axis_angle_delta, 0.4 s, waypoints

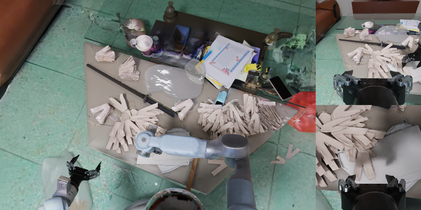R 396 79 70, 15 -3 -99, -25 -97 -1, 84. L 300 342 253, 79 -19 -59, -25 -97 -3, 103. Camera 44 35 1409, 42 1 -91, 3 -100 0

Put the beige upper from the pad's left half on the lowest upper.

right position: 0.0 1.9 -0.7; rotation: -0.40 -0.45 0.80 1.9; gripper: 8.4
